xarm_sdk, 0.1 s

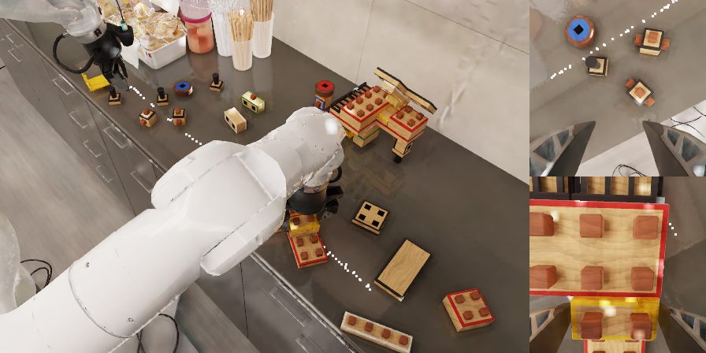R 522 -151 36, 0 0 -100, 88 -47 0, 63. L 450 409 130, 26 1 -97, -46 -88 -13, 43. Camera 133 -458 807, 42 46 -78, 74 -67 0
right.set_servo_cartesian([522.2, -151.3, 36.0, -179.8, 0.1, 61.8])
right.set_gripper_position(700)
left.set_servo_cartesian([450.1, 409.2, 130.4, -172.4, -13.0, -29.1])
left.set_gripper_position(480)

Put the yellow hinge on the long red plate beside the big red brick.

right.set_servo_cartesian([518.9, -152.0, 29.1, -179.5, 0.5, 61.9])
right.set_gripper_position(237)
left.set_servo_cartesian([450.0, 409.1, 130.3, -172.4, -13.0, -29.1])
left.set_gripper_position(489)
